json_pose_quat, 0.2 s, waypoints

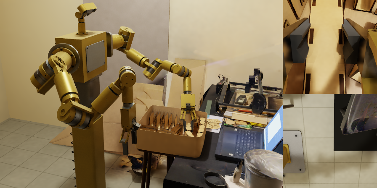R 439 -464 146, 3 1 -100, 1 -100 -1, 91. L 621 -13 66, 20 -66 -72, -96 -27 -2, 28. Camera 936 -1677 903, -32 88 -34, 94 34 0
{"right": {"position": [0.439, -0.464, 0.146], "rotation": [0.007, -1.000, -0.003, -0.016], "gripper": 0.091}, "left": {"position": [0.621, -0.013, 0.066], "rotation": [0.217, 0.738, -0.563, 0.302], "gripper": 0.028}}

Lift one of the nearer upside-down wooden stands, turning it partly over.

{"left": {"position": [0.620, -0.013, 0.110], "gripper": 0.020}}
